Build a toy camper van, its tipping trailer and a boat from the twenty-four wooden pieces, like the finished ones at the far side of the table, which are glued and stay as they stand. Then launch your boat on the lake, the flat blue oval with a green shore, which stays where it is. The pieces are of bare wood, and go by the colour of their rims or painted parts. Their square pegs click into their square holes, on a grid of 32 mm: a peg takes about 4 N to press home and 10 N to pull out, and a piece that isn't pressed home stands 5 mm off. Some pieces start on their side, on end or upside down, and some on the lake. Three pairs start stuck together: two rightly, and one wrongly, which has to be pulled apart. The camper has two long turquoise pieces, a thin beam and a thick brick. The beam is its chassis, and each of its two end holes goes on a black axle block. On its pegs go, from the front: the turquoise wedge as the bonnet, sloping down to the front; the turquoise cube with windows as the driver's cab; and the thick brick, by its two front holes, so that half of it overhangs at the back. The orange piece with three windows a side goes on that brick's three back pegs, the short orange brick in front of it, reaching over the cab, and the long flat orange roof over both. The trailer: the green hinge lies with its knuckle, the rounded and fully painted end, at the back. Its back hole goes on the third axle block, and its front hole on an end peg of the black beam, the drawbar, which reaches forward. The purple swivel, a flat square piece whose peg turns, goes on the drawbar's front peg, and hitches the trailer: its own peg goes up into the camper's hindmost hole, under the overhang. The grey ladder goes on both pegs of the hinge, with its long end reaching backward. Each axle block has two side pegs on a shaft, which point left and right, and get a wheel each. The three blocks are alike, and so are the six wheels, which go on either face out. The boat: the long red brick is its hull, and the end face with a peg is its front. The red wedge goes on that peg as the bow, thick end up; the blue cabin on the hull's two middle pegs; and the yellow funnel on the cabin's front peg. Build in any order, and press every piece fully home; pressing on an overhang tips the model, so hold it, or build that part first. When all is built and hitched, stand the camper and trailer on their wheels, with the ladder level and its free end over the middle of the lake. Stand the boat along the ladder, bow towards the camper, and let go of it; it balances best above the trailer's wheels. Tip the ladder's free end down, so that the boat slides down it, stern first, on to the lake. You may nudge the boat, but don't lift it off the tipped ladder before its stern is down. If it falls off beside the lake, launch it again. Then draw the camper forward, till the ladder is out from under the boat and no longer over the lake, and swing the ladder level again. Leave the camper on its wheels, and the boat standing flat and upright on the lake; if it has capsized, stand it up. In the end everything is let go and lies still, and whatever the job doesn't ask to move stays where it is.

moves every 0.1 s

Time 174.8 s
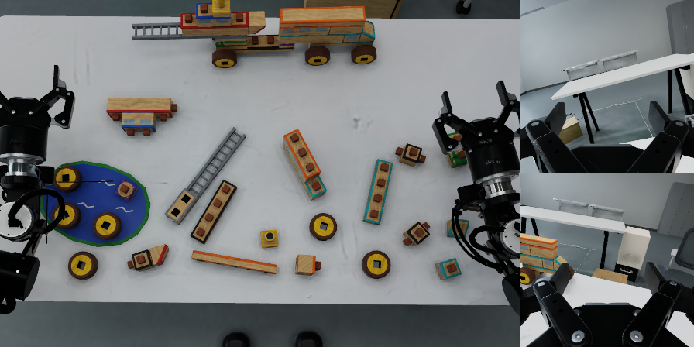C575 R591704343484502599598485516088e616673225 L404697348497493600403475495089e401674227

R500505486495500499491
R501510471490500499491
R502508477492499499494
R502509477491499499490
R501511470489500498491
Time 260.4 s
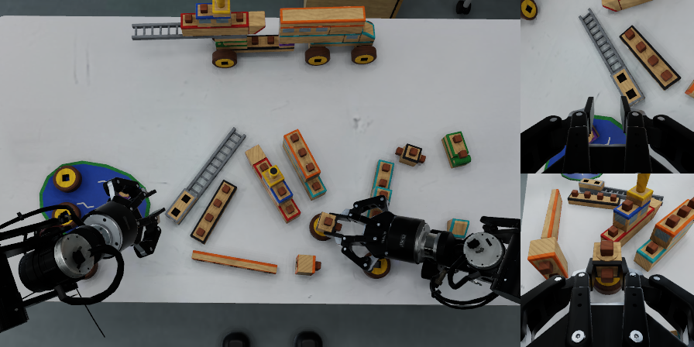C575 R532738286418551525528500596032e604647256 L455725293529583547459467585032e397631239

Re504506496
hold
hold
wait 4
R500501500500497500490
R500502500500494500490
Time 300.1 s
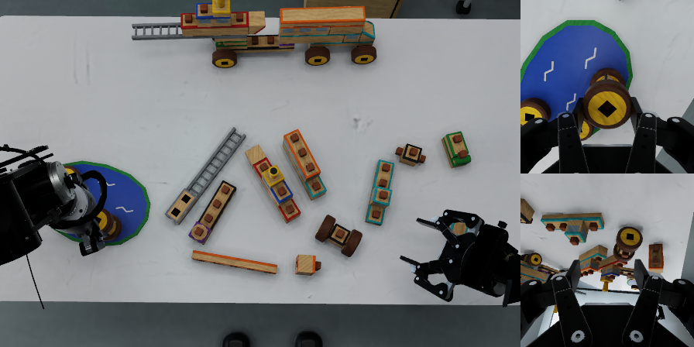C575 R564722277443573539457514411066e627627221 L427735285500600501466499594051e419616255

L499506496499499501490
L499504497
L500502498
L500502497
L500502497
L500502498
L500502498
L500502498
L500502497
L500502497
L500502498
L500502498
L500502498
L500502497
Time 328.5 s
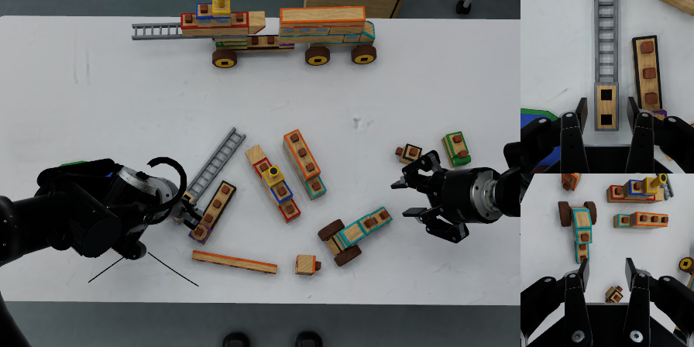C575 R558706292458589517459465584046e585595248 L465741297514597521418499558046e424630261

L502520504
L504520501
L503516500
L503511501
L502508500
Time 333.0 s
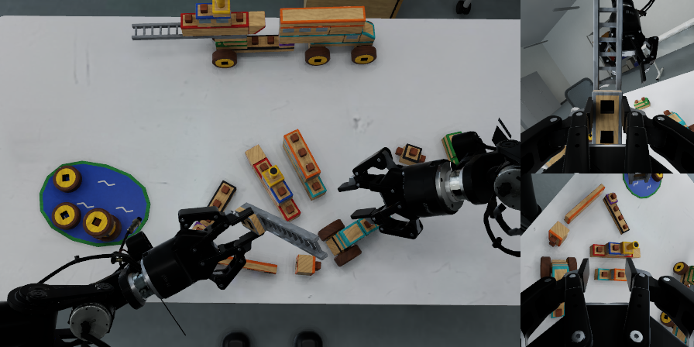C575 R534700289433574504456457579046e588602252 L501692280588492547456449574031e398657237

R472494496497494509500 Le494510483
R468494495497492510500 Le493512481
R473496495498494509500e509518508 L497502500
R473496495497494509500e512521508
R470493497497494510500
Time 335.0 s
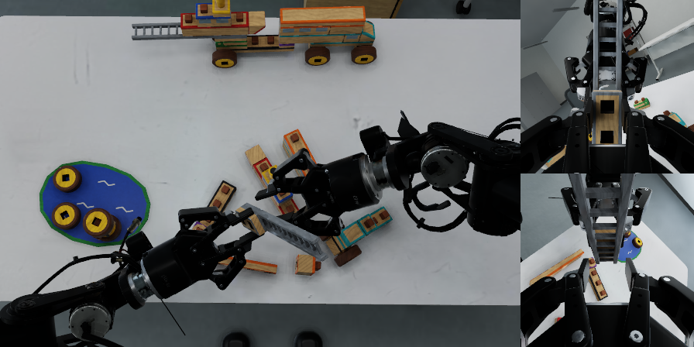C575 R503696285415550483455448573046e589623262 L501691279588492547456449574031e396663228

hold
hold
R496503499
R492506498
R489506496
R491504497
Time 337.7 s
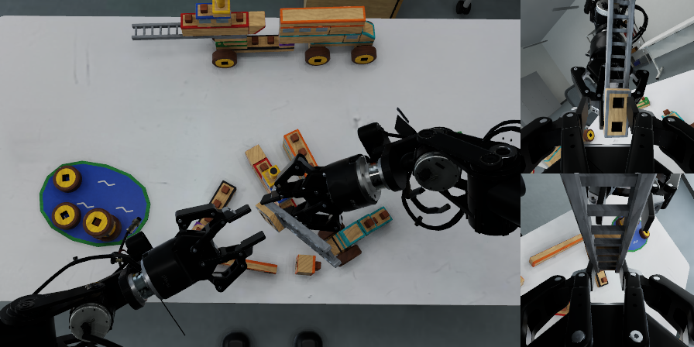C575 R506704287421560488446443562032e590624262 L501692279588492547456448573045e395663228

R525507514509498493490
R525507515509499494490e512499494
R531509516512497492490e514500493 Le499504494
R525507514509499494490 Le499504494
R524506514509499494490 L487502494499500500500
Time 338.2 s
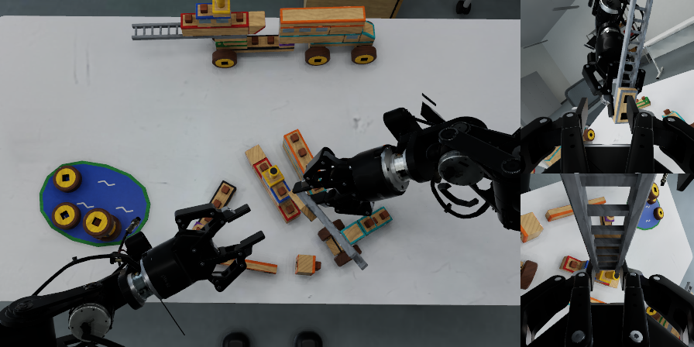C575 R519708294430572495436441548032e595622259 L500691279588492547456449573045e395663226

R530509515511497492490 L476503489498500501500
R525507513508498494490 L477505492
R523506512508499494490 L476508502495500504500
R527508514510498493490 L471511510491499507500
R526508513510498493490 L470511513492499509500
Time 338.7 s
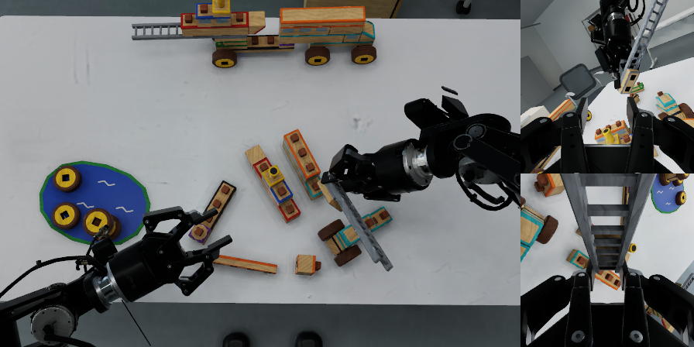C575 R532712300440580505426442534032e598621257 L487695279587503549458454578045e390654222

R528508513510498493490 L473510515491500509500
R530508514511497492490 L472511519489499510500
R526507512509498494490 L477508516492499508500
R525507512509498494490 L478508516492499508500
R530510514511497492490 L475511518489499509500
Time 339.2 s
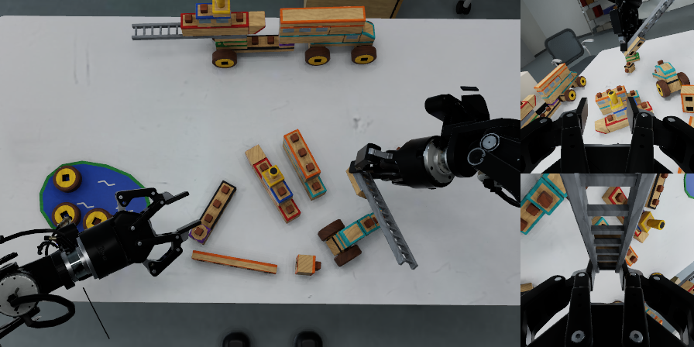C575 R545715307450585517417448517032e602621254 L474701287584525547463465586046e388644222

R526508511508498493490 L478507516492500508500
R526508510508498494490 L478507516492500508500
R530509514511497492490e512506493 L475510518489499509500
R526509510509499494490e511506493 L478506517492499507500
R525508510509499494490 L491500509497500503500
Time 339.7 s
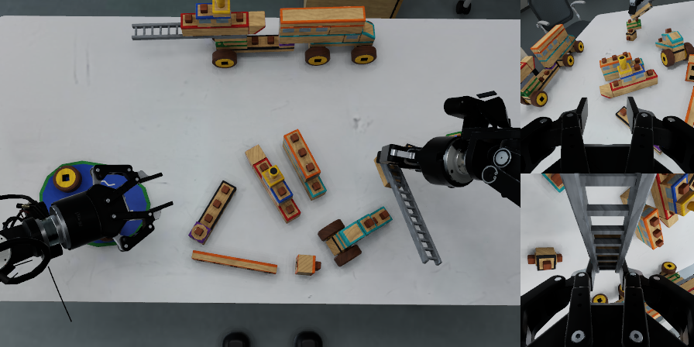C575 R558719313460587530410457504032e606622252 L463706295579544543465474590046e388639223

R531510512511497492490 L499499502
R526508510508498494490 L502499499
R526509509508498494490 L502499499
R532510514512497492490 L502499499
R528509510508498493490 L502499499
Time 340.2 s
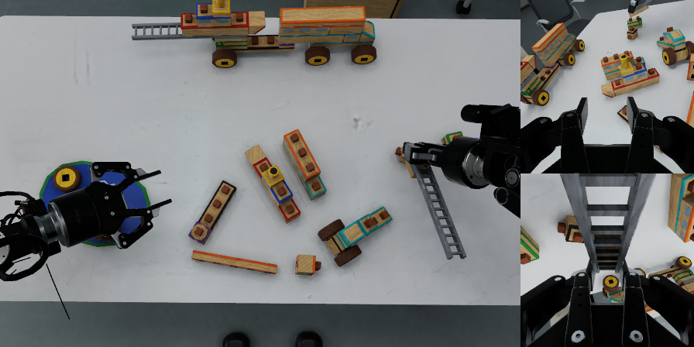C575 R571723319469584544405470491032e609624250 L463706295579544543466474590046e388639223

R527509509508498493490
R531509514512497492490
R528509508508498494490
R528509509508498493490
R531509513511497492490
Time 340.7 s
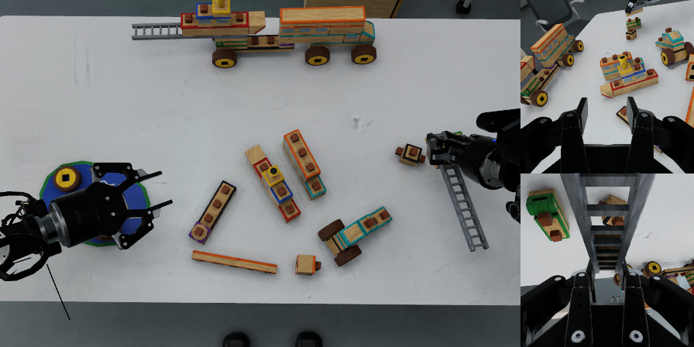C575 R584726326476578557403485481032e610628250 L463706295579544543466474590046e388639223

R527510508508498493490
R522510506506499494490
R519509508507498495490
R519509506506498495490
R516508504504499496490
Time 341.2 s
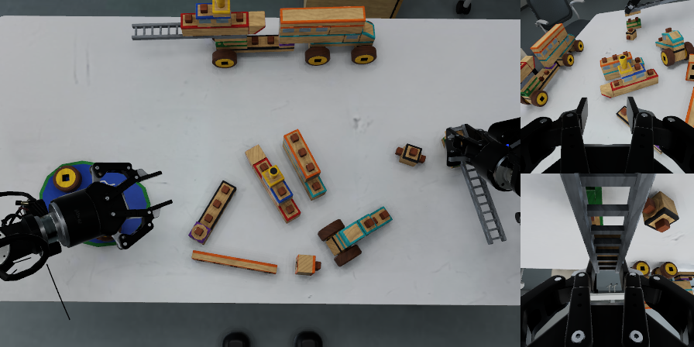C575 R593730330481573566403496476032e610632250 L463706295579544543466474590046e388639223

R511506502503499497490
R508507501
R506508500
R505508501501500499490
R504508501
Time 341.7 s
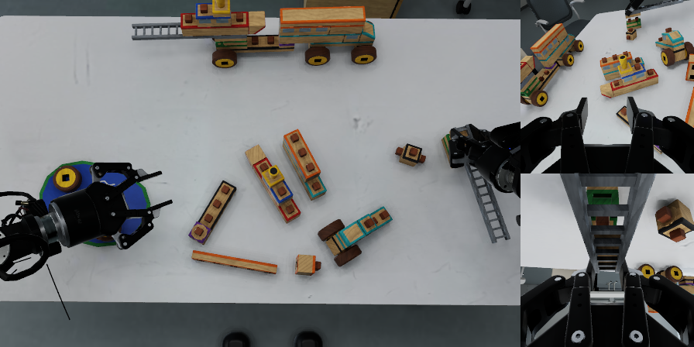C575 R596733331482571568403500475032e610636251 L463706295579544543466474590046e388639223

R504508500501499499490
R504506501
R503503500
hold
hold
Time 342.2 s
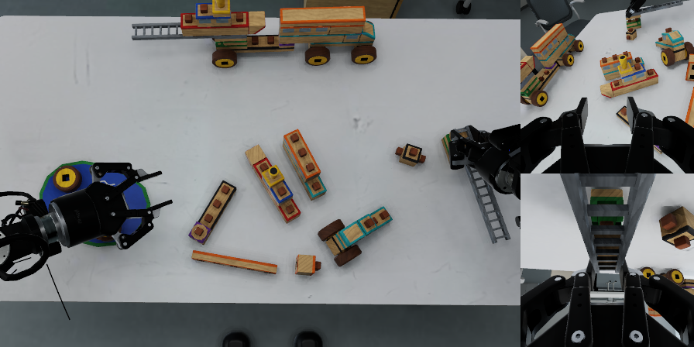C575 R597735331482571568403500474032e610638251 L463706295579544543466474590046e388639223

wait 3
R502500501500501499490
R502500502
R501502501
R501504501
R501505500
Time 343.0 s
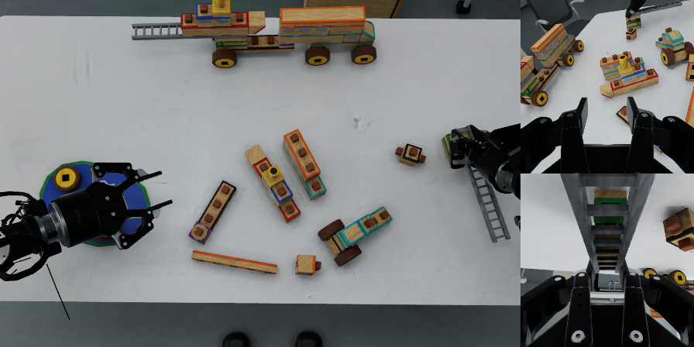C575 R598736332483571569403501475032e609638252 L463706295579544543466474590046e388639223

R499504500
R499505499
R499506499
R499506498
R499506496
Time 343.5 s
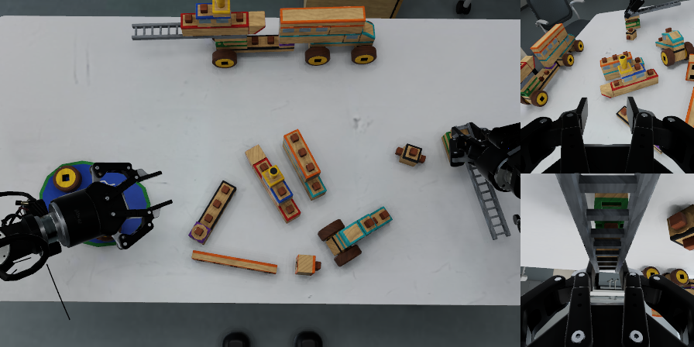C575 R598736333483570570403501476032e609639252 L463706295579544543466474590046e388639223

R499506495
R499506495
R499506495
R499506495
R499506495
R499506495
R499506495
R499506495
R499506495
R499506495
R499506495
R498502497499501500490
R498498499501501501490
R498500499
R500502499
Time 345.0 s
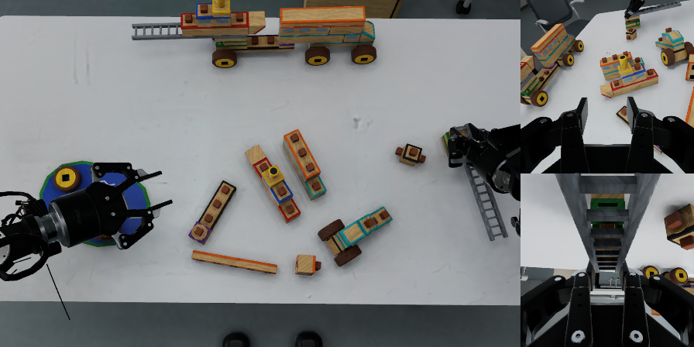C575 R597736333483569570403501476032e609639252 L463706295579544543466474590046e388639223

R500502498
R500502497
R499502498
hold
R500501500
R500502501
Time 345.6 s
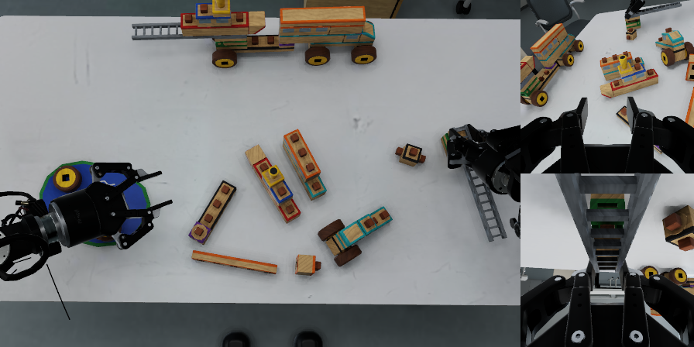C575 R597736332483569571403501476032e609640252 L463706295579544543466474590046e388639223

R502502501
R503501501499500500490
R502500499
R502500498
R500501498
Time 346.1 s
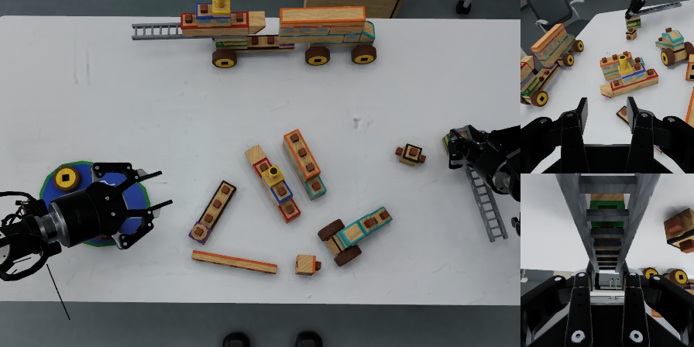C575 R597737332483569570403500476032e609640252 L463706295579544543466474590046e388639223

R499502499
hold
hold
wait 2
R500503499
R501506498
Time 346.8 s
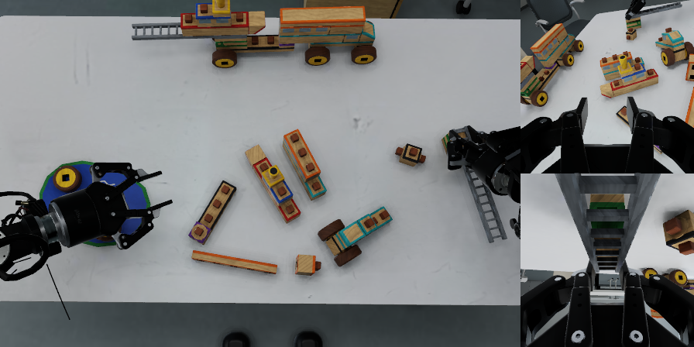C575 R597738332483569570403501476032e609640252 L463706295579544543466474590046e388639223

R501506498
R501508496
R500510494
R500508494
R501506496
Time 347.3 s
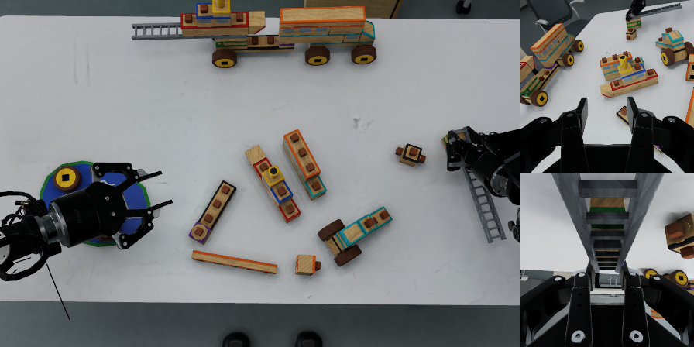C575 R597739332483568571403501476032e609642252 L463706295579544543466474590046e388639223

R501506495
R500506495
R500506495
R500506495
R500506495
R500506495
R500506495
R500506495
R500506495
R500506495
R500506495
R500506495
R500506495497500499516
R500506495497500499516
R500506495498500499513
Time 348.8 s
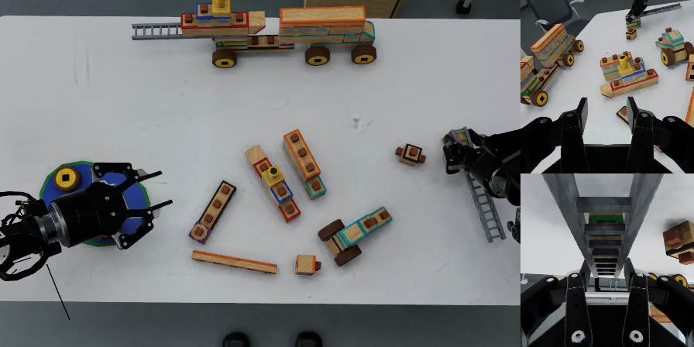C575 R597740331484570570403501476044e609642252 L463706295579544543466474590046e388639223

hold
hold
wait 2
R502491492
R504483484
R508476482496500499500
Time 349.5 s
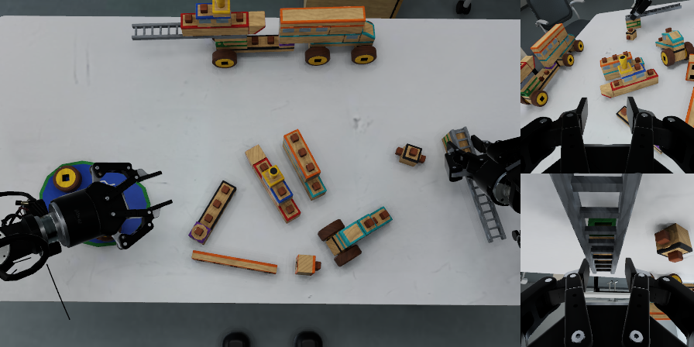C575 R598737326483572568403501475046e611637250 L463706295579544543466474590046e388639223

R509474482491501498500
R507475490488501497500
R505480496487500497500
R501490503492500498500
R501500506497500498500
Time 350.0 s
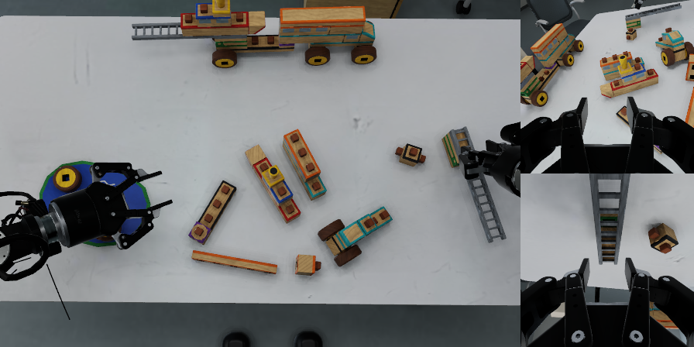C575 R600730321488584553403501476046e611626248 L463706295579544543466474590046e388639223

R498506503497500499500
R499507503497500500500
R499506504497500500500
R499505504
R499502503
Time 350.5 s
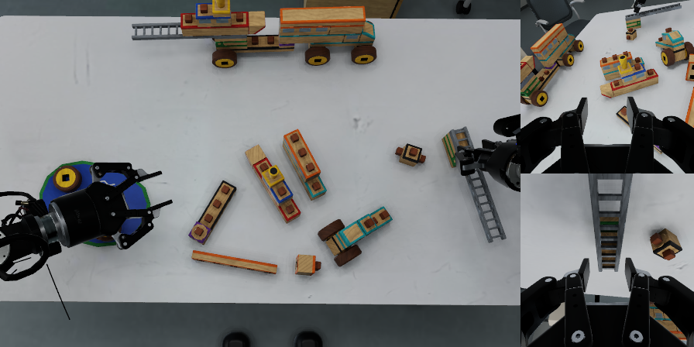C575 R600733323489587549403501476046e609629251 L463706295579544543466474590046e388639223

hold
hold
hold
R498509506 L504500499504504505500
R497518511 L507500498507508511500
R496518509 L511497499509510513500
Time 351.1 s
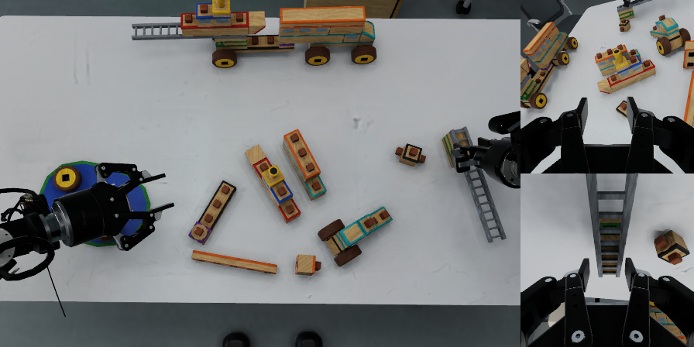C575 R600737325489586549403501476046e607632254 L464707294577550540476465591046e389639224

R497513507 L511496499510510513500
R498508505 L511497499510510512500
R498506504 L511497499511510512500
R499503502500500500460 L511497499511510511500
R499501501500500500460 L511497498511510511500
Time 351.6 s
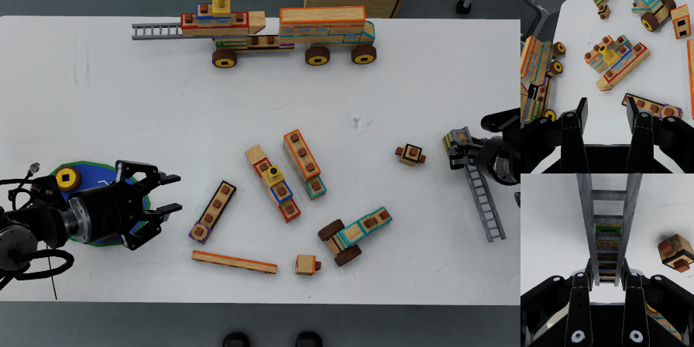C575 R599741327489587549403501476033e605636256 L469707294571560537502446584046e389637226

R499500501500500500467 L510498498512510511500
R500500501500500500469 L511497498512510510500
R500500500500500500469 L510498497512510510500
R500500500500500500469 L510498497512510509500
R499485500 L510499497512510509500
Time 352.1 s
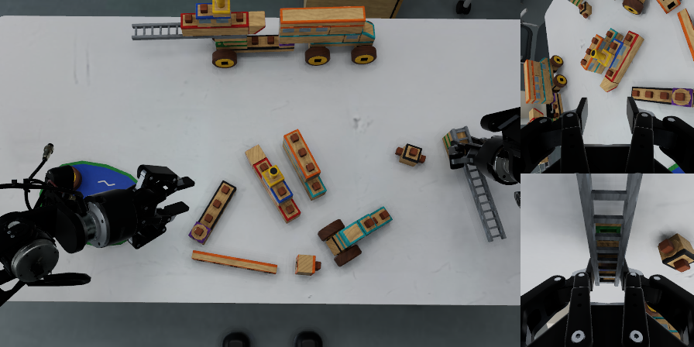C575 R598740327488587548403501476032e605635255 L473706293565565539528431567046e390637228

R498470499 L510499498512510509500
R500475502 L508498498507506505500
R490483496501494501490 L506498498506506504500
R479484488501489501490 L506499498508507505500
R477481489502489501490 L507499498508507505500
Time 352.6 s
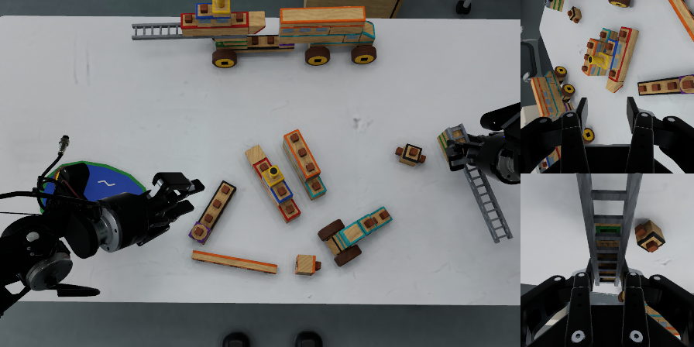C575 R592730324482586548406500466032e607627252 L476706292563566541544426551046e391637230

R475485488503488501490 L507500498509508505500
R471489486503487502490 L507499498510509506500
R475492487502489502490 L506499498507507505500
R475492488502489501490 L507499498508507504500
R472492486502487501490 L507499498510509505500
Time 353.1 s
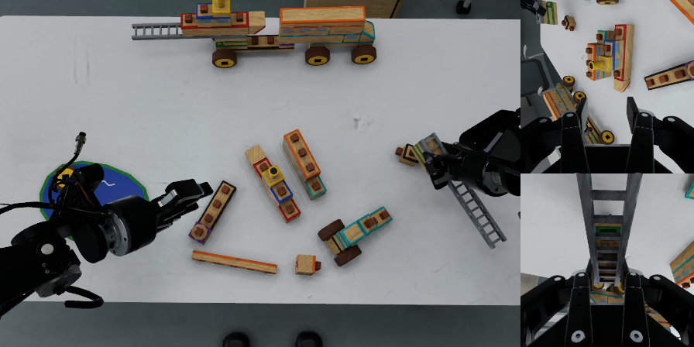C575 R578725317470584546416500445032e608622250 L479706292562565544557424531046e392637231

R475493488502488501490 L507500497508507504500
R476493488502488501490 L506500498508507504500
R471492486502487502490 L507499497509509505500
R475493488502489502490 L506499497507508504500
R475493487502488501490 L507499497508508504500
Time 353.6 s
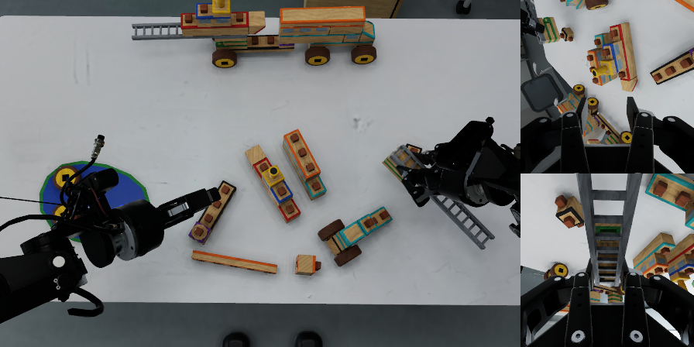C575 R564722311459581541430501428032e607619249 L481706291563564545567426511046e392638233

R470492485502486501490 L507500498510509505500
R473493487501488501490 L507499498508508503500
R474493488502488501490e499499500 L506499498507508503500
R469491486503486502490e499499501 L506500498509509504500
R474493487501489502490 L505500499508508504500
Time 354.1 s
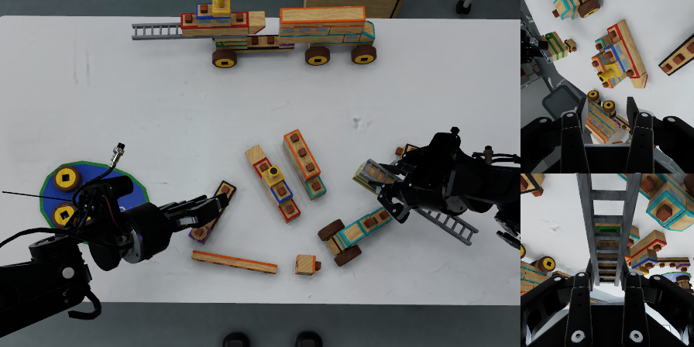C575 R550718303449579533448502414032e606618250 L484706290565561545572431489046e393638234

R474493487501488501490 L505500498507508504500
R469492486503486502490 L506499499509510504500
R472493487502488502490 L506499499508508503500
R473493487501488501490 L505500499508508503500
R469491486502486501490 L506500498509510504500
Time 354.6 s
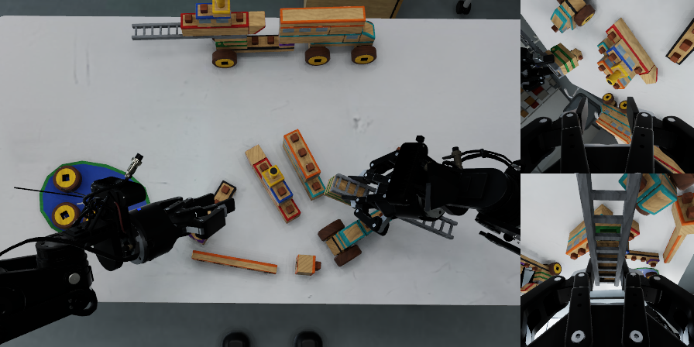C575 R536715297441577523468504405032e602617253 L487706290568559543573440467046e394638235

R473492487502488501490 L504500499507508503500
R474493487502488502490 L505499499507509503500
R470492485503486502490 L505500499509510504500
R473493487502488501490 L505500499507508503500
R473493486502487501490 L505500499507509503500
